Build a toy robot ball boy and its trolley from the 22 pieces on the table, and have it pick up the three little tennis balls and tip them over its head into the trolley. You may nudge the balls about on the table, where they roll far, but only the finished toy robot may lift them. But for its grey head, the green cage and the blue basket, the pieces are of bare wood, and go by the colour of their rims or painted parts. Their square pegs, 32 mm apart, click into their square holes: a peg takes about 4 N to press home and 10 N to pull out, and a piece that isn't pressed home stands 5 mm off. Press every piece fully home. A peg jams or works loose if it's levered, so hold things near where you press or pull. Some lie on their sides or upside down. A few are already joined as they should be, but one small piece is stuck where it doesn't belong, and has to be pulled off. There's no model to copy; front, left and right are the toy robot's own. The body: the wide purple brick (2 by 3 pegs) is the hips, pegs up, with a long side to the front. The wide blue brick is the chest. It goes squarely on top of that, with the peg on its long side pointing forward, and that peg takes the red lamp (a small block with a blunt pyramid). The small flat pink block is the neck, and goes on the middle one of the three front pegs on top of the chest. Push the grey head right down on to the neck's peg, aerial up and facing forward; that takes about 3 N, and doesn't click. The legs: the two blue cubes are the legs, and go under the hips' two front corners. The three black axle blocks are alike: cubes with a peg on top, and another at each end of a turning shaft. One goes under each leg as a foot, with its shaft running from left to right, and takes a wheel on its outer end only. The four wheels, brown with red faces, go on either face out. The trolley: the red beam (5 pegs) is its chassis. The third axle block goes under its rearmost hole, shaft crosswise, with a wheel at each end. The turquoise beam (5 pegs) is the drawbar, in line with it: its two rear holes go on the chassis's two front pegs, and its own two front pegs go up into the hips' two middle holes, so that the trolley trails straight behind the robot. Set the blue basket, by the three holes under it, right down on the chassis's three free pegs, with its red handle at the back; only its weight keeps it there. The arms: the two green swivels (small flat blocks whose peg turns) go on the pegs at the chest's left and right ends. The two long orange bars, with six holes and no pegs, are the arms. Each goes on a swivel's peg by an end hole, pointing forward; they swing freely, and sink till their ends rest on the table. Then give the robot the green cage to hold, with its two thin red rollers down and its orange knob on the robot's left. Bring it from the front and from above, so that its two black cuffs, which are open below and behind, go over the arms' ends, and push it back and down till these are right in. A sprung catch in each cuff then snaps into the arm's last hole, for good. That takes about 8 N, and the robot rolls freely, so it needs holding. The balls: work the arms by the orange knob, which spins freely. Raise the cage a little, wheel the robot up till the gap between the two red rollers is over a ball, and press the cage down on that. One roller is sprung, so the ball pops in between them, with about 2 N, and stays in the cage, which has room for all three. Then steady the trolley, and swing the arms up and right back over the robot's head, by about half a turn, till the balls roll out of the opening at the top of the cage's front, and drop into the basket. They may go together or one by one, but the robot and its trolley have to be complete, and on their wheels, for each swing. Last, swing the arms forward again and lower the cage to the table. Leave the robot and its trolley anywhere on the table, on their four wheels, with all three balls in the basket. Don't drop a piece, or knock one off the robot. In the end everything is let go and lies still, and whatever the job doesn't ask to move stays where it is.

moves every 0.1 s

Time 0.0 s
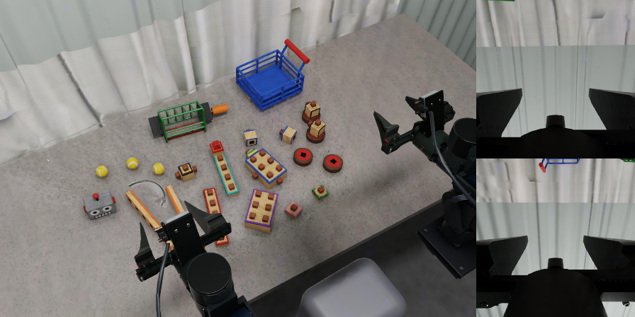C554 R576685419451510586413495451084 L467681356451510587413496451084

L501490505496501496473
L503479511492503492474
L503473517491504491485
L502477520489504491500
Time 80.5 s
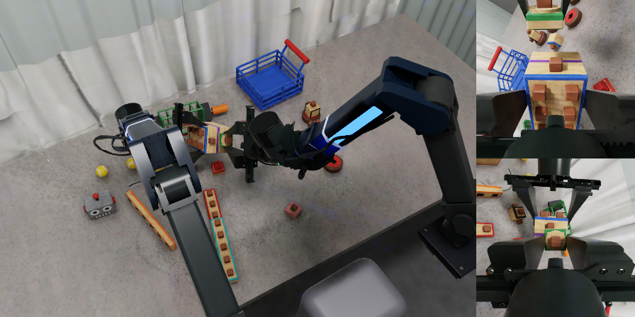C554 R487710423434549558507428569031 L479723435574548547493575434063

R487499499501501507490 L504492502502501497490
R489496499501500506490 L504493502502501497490
R491496502501500504490 L503494502
R491497504501500503490 L502496502
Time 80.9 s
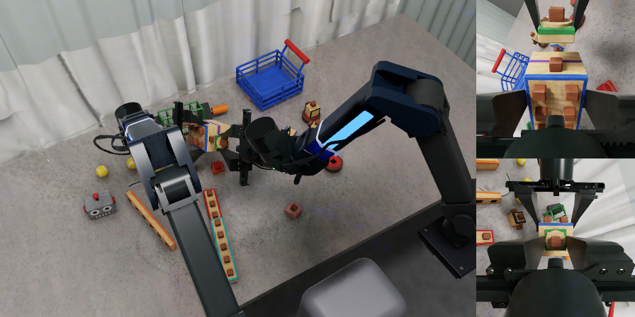C554 R485711423433546558510427568031 L479721435575545548495576436063

R492499505 L502498501
R493500506
R494498505
R495496503
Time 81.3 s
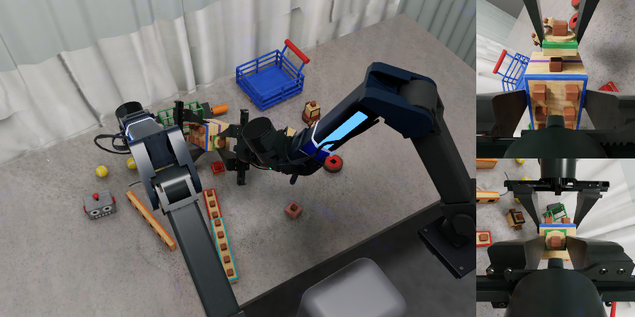C554 R484712424434546559510427568031 L480721435576545547495577436063

R496495501501498502490
R496496501
R496496501
R497496500
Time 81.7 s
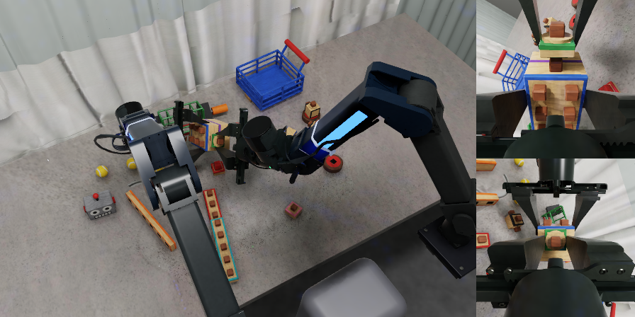C554 R483712424432545558510427568031 L480721435576545547495577436063

R498498500
hold
hold
hold
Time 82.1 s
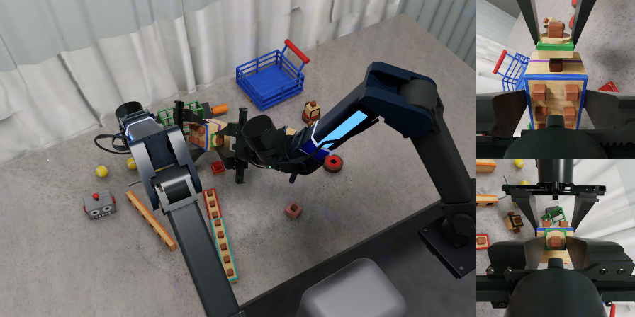C554 R483711424432544558510427568031 L480721435576545547495577436063

hold
R501503501
R502506501
R502505501
R500502501
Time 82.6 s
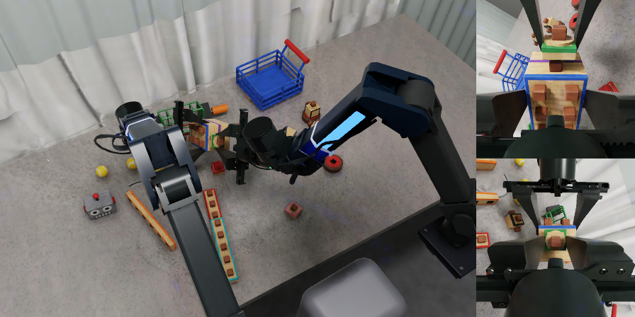C554 R483713425432544558510427568031 L480721435576545547495577436063

R498500502
R498501502
R499502502
R499503501
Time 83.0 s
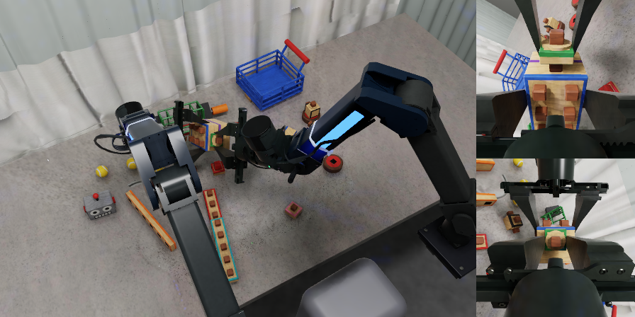C554 R482713425432544558511427568031 L480721435576545547495577436063

R499503502
R499503501
R500503502
R501503501
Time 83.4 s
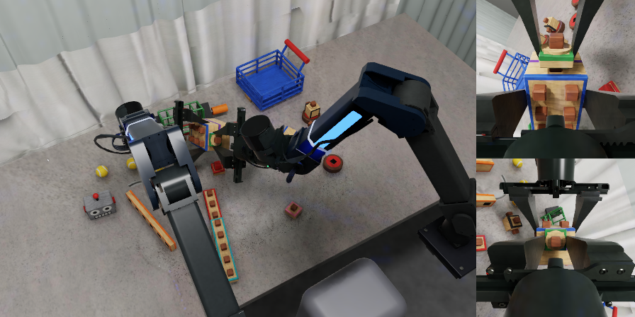C554 R482713426431544558511427568031 L480721435576545548495577436063

R501503501
R501503501
R501503501
R501502500
R501502500
R501502500
R501502500
R501502500
R501502500
R501502500
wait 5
R503503503 L505496498499501497490
R504506506 L509492497499502494490
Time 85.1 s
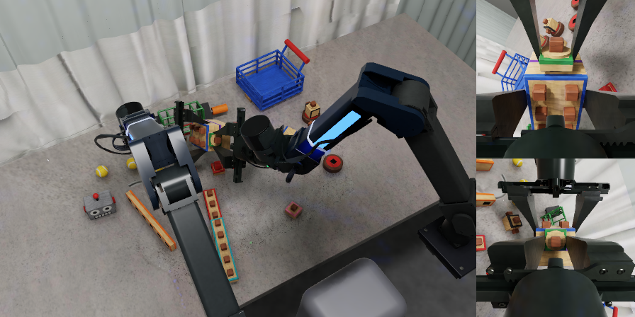C554 R481714426431544558511427568031 L480721435576545547495576435063

R505508508501501498490 L512489496499502492490
R506509509502503497490 L515486495500503491490
R508510510502505496490 L517483495500503489490
R508508510502505496490 L517482495500503489490
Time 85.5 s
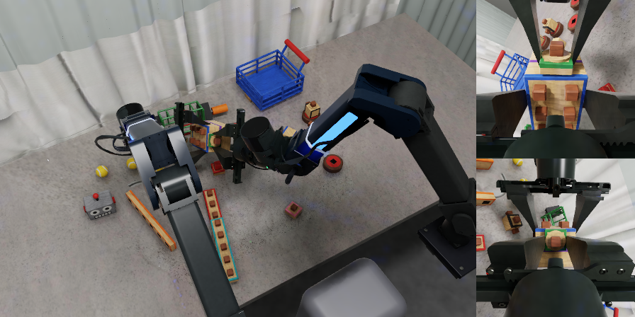C554 R481715427431543558511427567031 L480722435576545547495576435063

R509508512500505496490 L519480494499504488490
R510509513499506495490 L521477493499504486490
R512510514499506494490 L523475492498505485490
R513510515499507494490 L525475492498504484490
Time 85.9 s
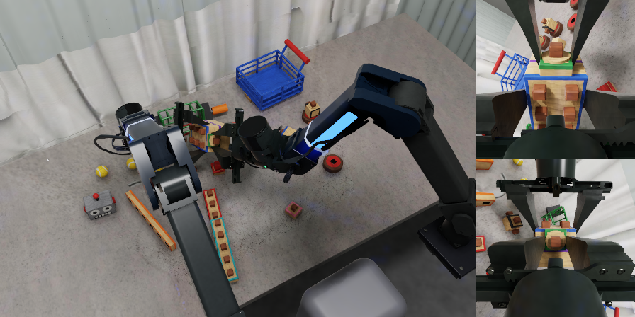C554 R481715427432545558510427568031 L480721435576545547494576436063

R514511515499505495490 L526475492498504483490
R515512515498504495490 L526475492498505483490
R515510516500505496490 L526473493498505483490
R514512515502505496490 L526473493498505483490
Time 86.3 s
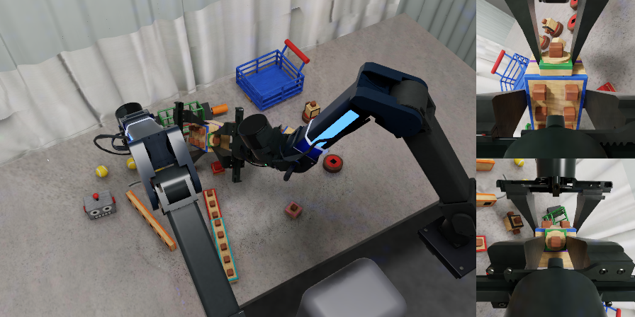C554 R481714427431545557510428569031 L480721434576545547495576435063

R515513515502506495490 L526475492499505483490
R515513515502505494490 L527475492499505483490
R515513515502505494490 L527475492498504482490
R515512515502506494490 L527475492498504482490
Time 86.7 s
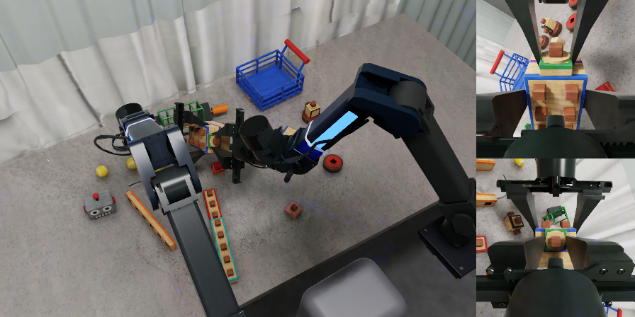C554 R481715427431545557510428569031 L480722434576546547494576435063

R514511515502506494490 L526473493499505483490
R514510515502506494490 L526472493499505483490
R515510515502506494490 L526472493499505483490
R515511515502506494490 L527474492498504482490
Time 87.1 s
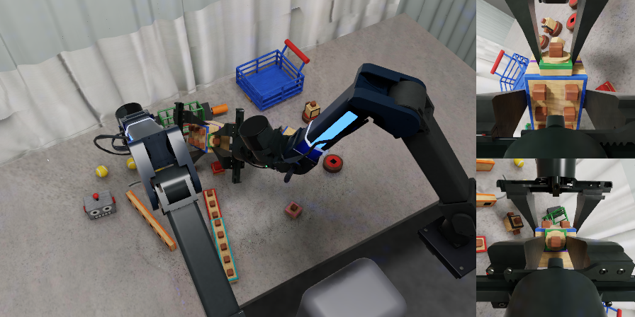C554 R481715427431544557511428569031 L480722434576546547494576435063

R515511515502506494490 L527474492498504482490
R515511515502506494490 L527473493498505482490
R514510516502506494490 L526472493499505483490
R514511515502506494490 L526473493498505483490
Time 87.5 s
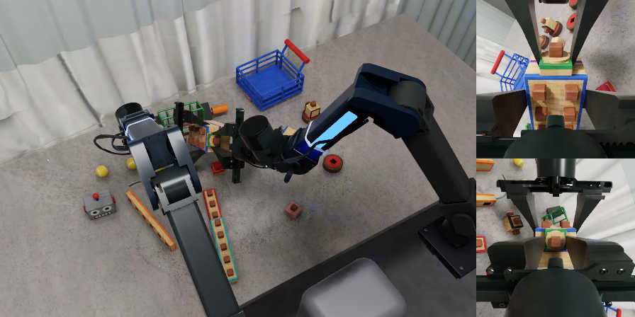C554 R481715427431544557511428568031 L480721435576546547494576435063

R515512515501506494490 L527474492498504482490
R515512515501506494490 L527474492498504482490
R515512515501506494490 L527474492498504482490
R514510515502506494490 L526473493499505483490
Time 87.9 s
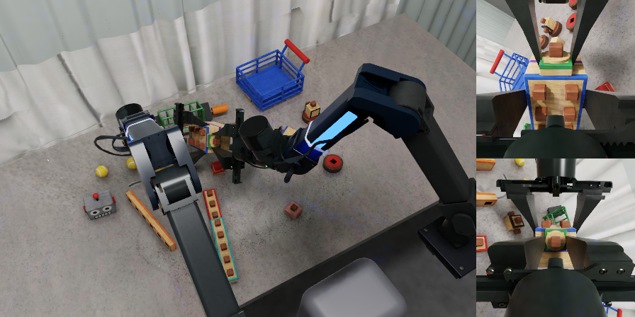C554 R481715427431545557510428569030 L480722434576546547494576435063

R514510515502506494490 L526473493499505483490
R512508512502505495490 L522478494499504486490
R509506509501504496490 L517484495499503489490
R507504507501502498490 L512488497499502492490
R505502504501501499490 L508493498499502495490
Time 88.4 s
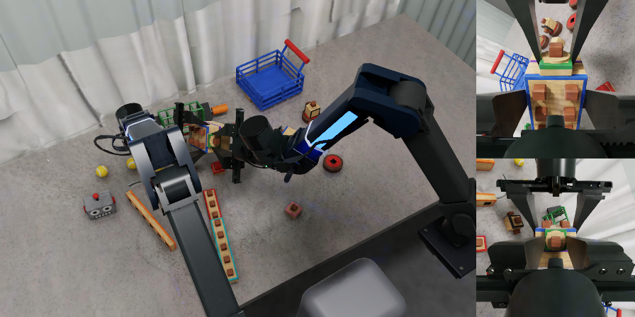C554 R481715427431544557511428569030 L480722434576546547494576435063

R502500501501500500490 L503498500499501498490
R499498498500499500490 L498503501499500501490
R499499498500499500516 L497503500
R499499498500499500516 L497502500
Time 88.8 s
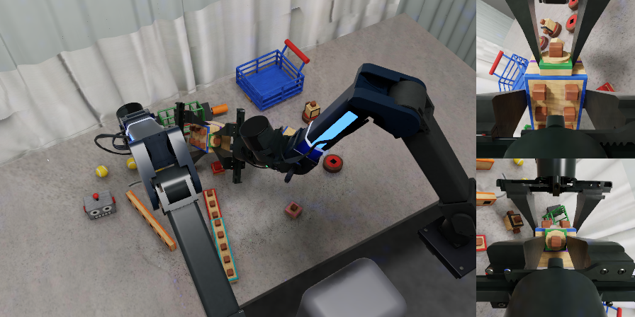C554 R481716427432545557510428569038 L480722435576546546494575434063

R499498498500499500513 L497502500
R497494499 L498502500
R496493499 L499503500
R496493499501499502500 L499503500
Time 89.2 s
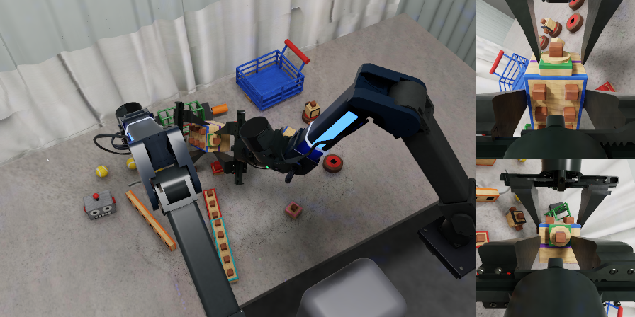C554 R482717427432546557509428569045 L480722435576546546494575434063

R496493499501499502500 L499502500
R506488496 L499502500
R516485492499501501500
R524486501498503500500
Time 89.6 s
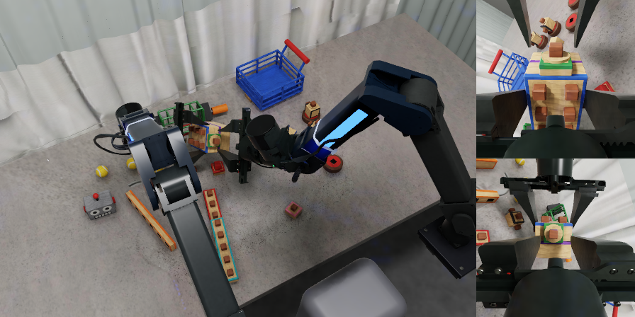C554 R485712425432545557510428569045 L480722435576546546494575434063

R530489512497505498500
R533494523496506496500 L501501500
R531496525495506495500 L502502500499500502490
R527498522495506495500 L503502500
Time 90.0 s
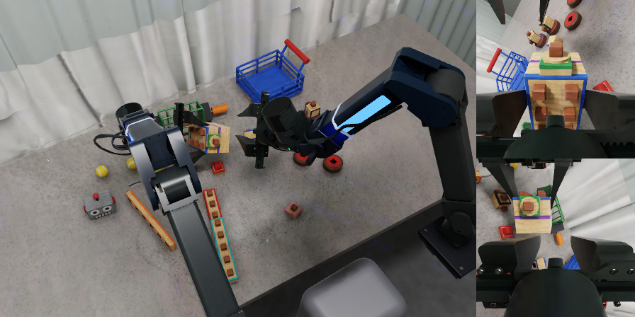C554 R497708434438550561513430570045 L480723435575548546493574433063

R528499520495506496500 L512504499495500505490
R530499520495506496500 L520504499492501508490
R531499521495506496500 L525503500491502510490
R532498519494506496500 L524502498491502510490
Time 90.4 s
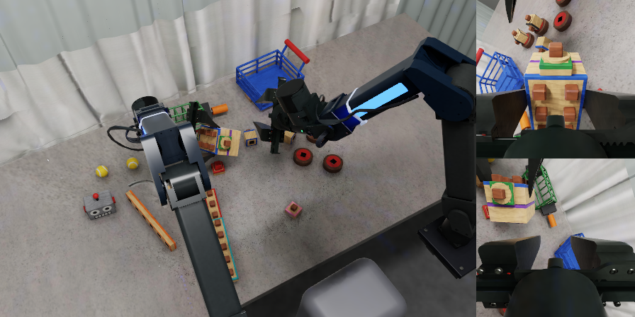C554 R508706443446556563516433573045 L487725435571559539485566427063

R534498517494506496500 L520504495490501510490
R534498517494507497500 L518504494490500510490
R534499515494507497500 L518503494491500511490
R536499513494507497500 L518502493491501512490
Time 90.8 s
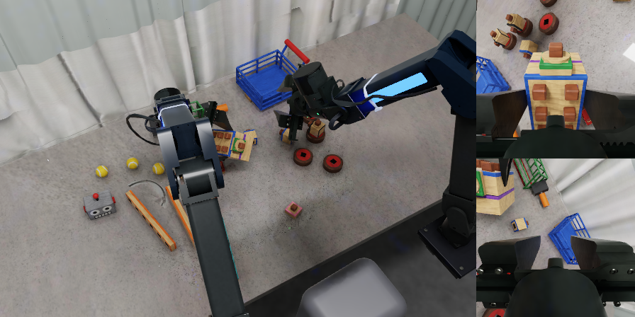C554 R520705450454562564519436575045 L495727433563572530476555420063

R536498512494506497500 L517502493492501512490
R536498510493507497500 L515502492492500513490
R537498507493507497500 L513501492493500513490
R537499506493507497500 L513500491493500513490
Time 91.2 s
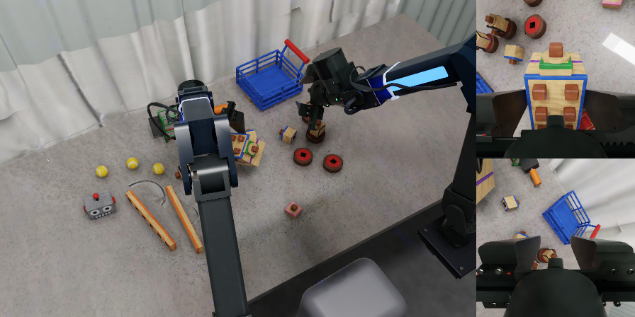C554 R534703455463567564524441577045 L502728431552582522468543416063

R538499504493507498500 L512502490493500514490
R539498502493507498500 L511504489493500515490
R536498501493507499500 L510504490494500515490
R536499500493507499500 L509506489495499516490
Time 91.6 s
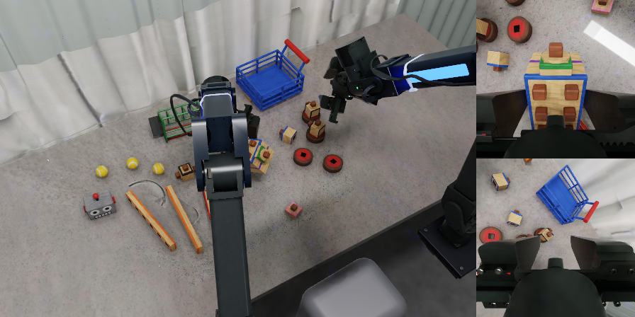C554 R549701458470572562531446578045 L508730427538591515461530413063

R537499497492507499500 L509508489495499518490
R530499497494506499500 L506507492497499515490
R516500497496503499500 L506507492498500517490
R506502497497501500500 L505508490498500521490
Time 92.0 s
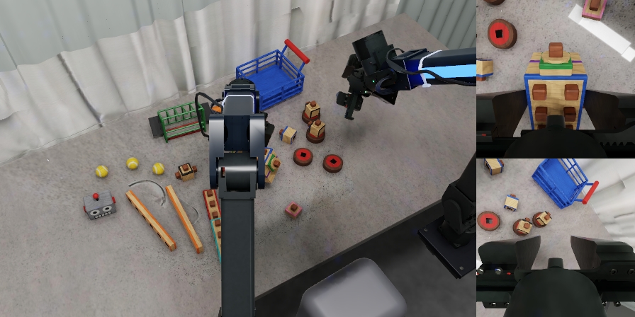C554 R558701458475576560535450579045 L513734424522597510455519413063

R502501497 L506506490499500524490
L508504489500500524490
L504503491502500523490
L500502493503499523490
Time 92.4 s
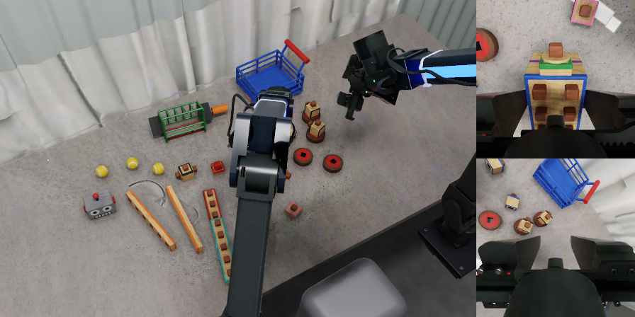C554 R558701458475577559535450579045 L519738420498600508449506414063

L497504496504499519490
L495508497504499515490
L493506498502499510490
L491506500501499508490
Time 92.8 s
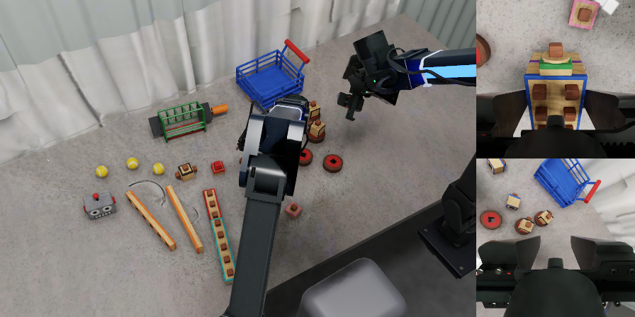C554 R558701457475577559535451580045 L520741418487599511449503414063

L491506501501499507490
L492507501502499507490
L492504501502499506490
L492504501501500506490
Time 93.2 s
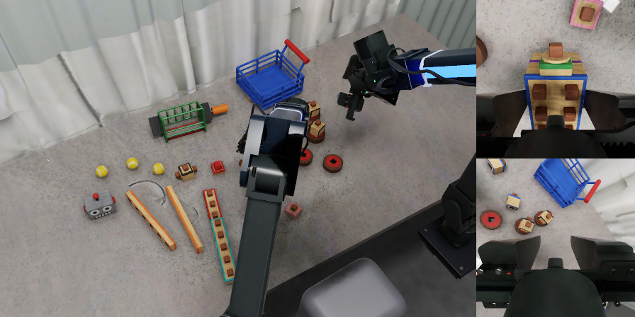C554 R558701457475577559535451580045 L520743418486598511449503414063

L492506500501500506490
L492507499501500506490
L492503500501499506490
L492502500501499505490
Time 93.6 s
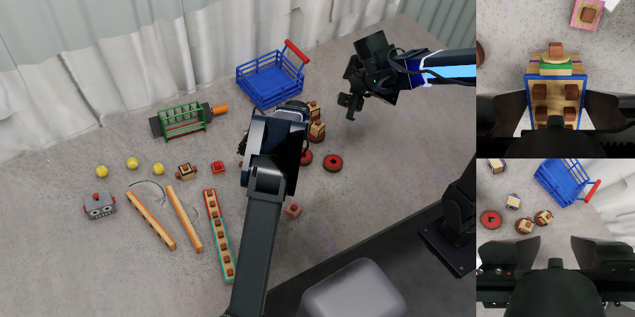C554 R558701457475577559535451580045 L520745418486598511449502414063

L492502500501499505490
L492501500501500505490
L491501500501500505490
L491502500501499505490
L492501499500499504490
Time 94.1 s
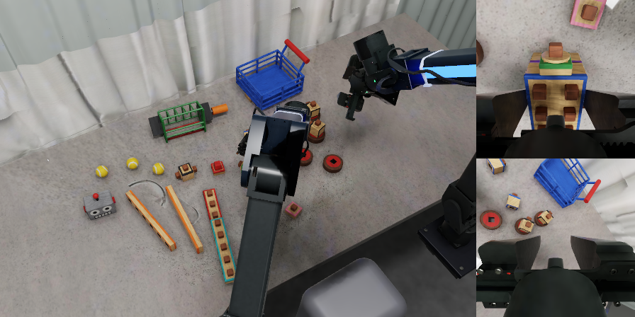C554 R558701457475577559535451580045 L520745419484598512449503414063

L494500499500499503490
L494500499500500503490
L494500499500500503490
L495500499
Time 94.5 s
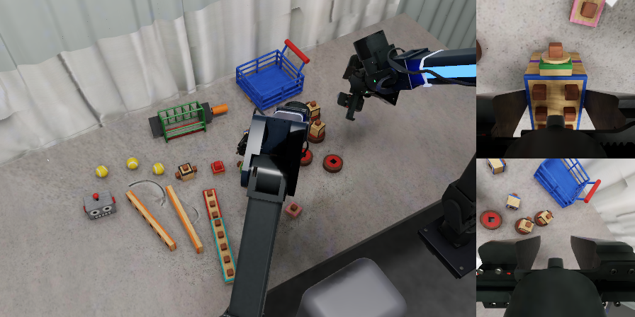C554 R558701457475577559535451580045 L519745419483598513449502414063

L497500499
L498500499
L498500500
hold
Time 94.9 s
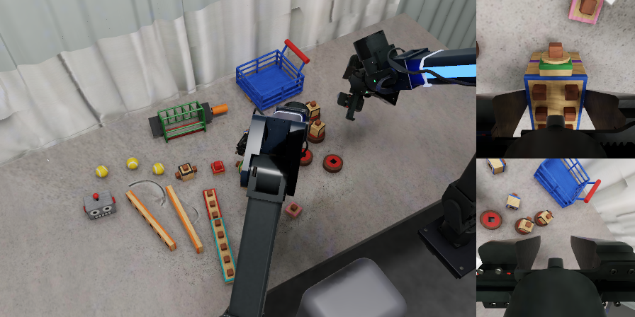C554 R558701457475577559535451580045 L518745419481597513450501414063

hold
L503500500
L503500500
L503500500
L503500500
L503500500
L503500500
L503500500
L503500500
L503500500
L503500500499500499516
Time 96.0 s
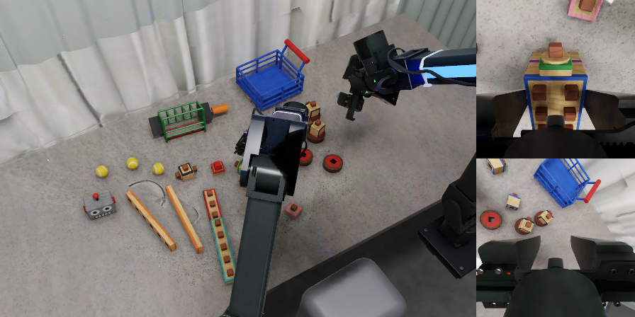C554 R558701457475577559535451580045 L517745419481597512450501414064

L502500500499500499516
L502500499500500499513
hold
hold
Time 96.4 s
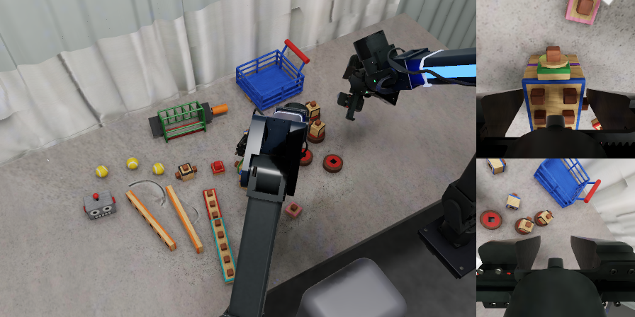C554 R558701457475577559535451580045 L518746418481598511449500414077

L500498502
L500499501
L502487500500501500500
L503476498
L499472496499505499500
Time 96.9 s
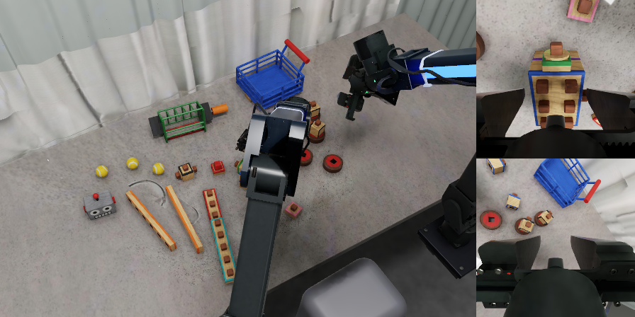C554 R558701457475577559535451580045 L519740419482598513448502414077

L493475495498508499500
L482483495497512499500
L474487496497515499500
L470490496498518498470
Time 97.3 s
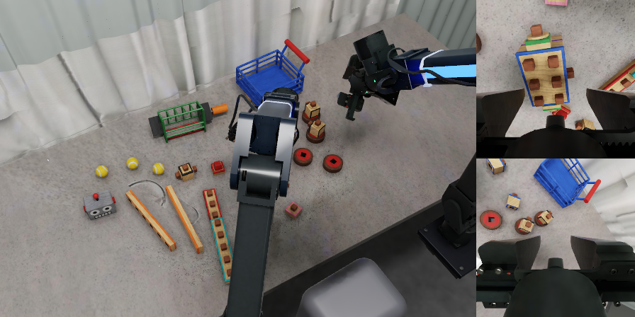C554 R558701457475577559535451580045 L512732416486598512436501423071

L470491497499520498470
L471496497500521499482
L471500497500521499500
L472507496501521499500
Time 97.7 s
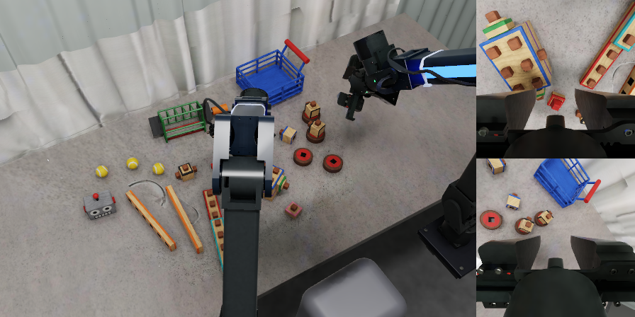C554 R558701457475577559535451580045 L501731413492599514420502441048

L471512495502521499500
L473515494503521500500
L475515495504520501500
L485510499504514501500
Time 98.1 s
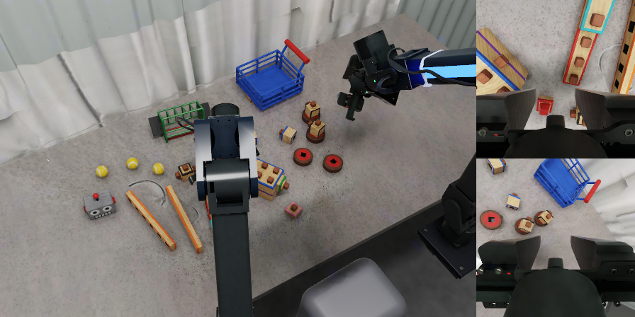C554 R558701457475577559535451580045 L490737408495598517408502461048

L488509501504512500500
L489510500503511500500
L488510498502510501500
L492508499502507500500
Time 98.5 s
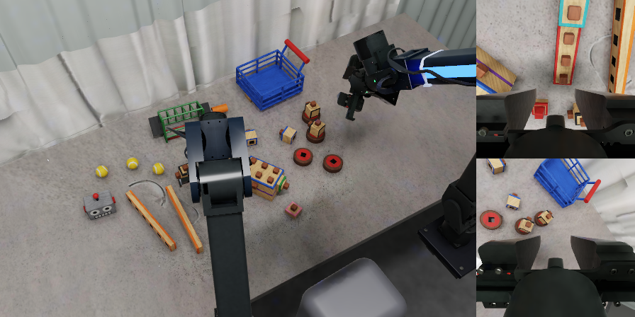C554 R558701457475577559535451580045 L486740407496598520404502472048

L496509500502505500500
L496510500502504500500
L497510501501503500500
L497509501501503499500
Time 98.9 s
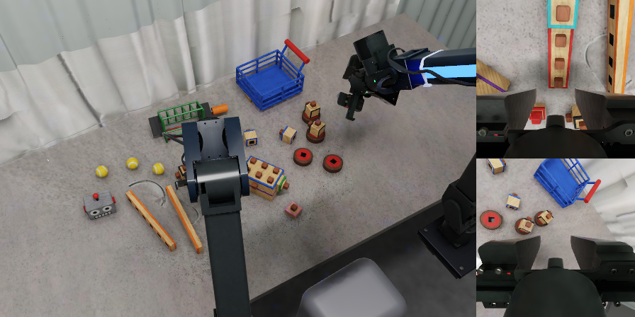C554 R558701457475577559535451580045 L484743407496598521403501476048

L498508501
L497508501501503500500
L498507501
L499505501
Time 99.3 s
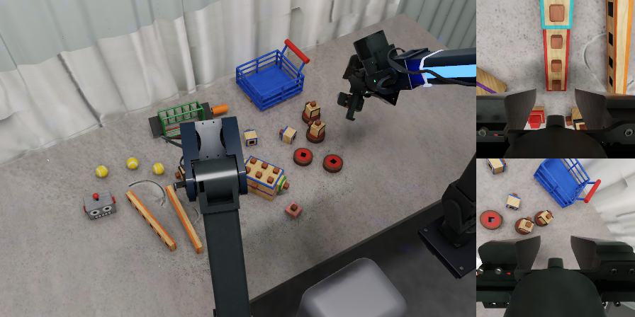C554 R558701457475577559535451580045 L483745407496597522402501479048

L500503501
hold
hold
hold
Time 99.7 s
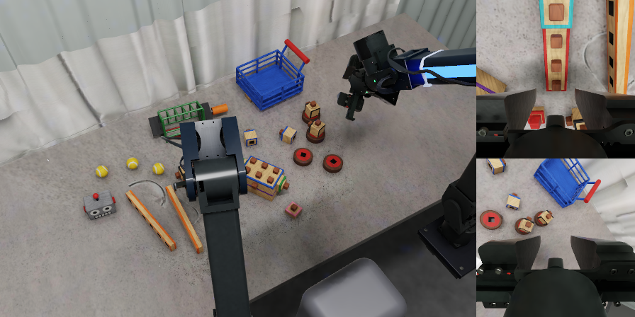C554 R558701457475577559535451580045 L483746407496597522402501479048

hold
hold
hold
hold
L499506502500499499500
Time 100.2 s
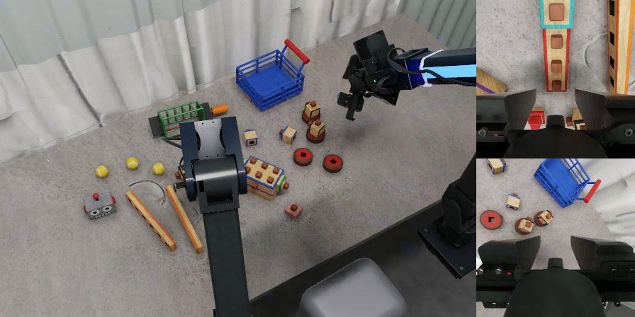C554 R558701457475577559535451580045 L483746407497597522402502479048

L498511503501498499500
L498509503
L499506504
L500507504
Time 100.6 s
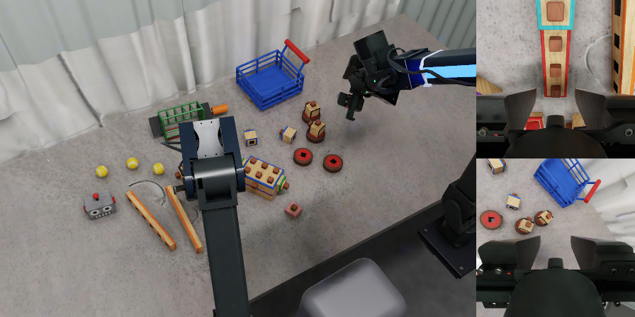C554 R558701457475577559535451580045 L483750407497597523402502479048

L500508504
L499506504
L499503504
L500503503
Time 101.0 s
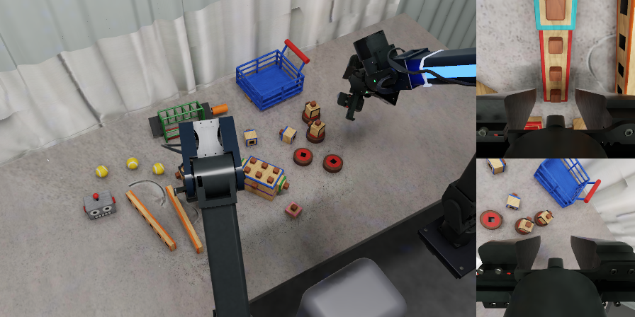C554 R558701457475577559535451580045 L482753408497597523402502479048

L500505503
L500505503
L500502503
L500499503
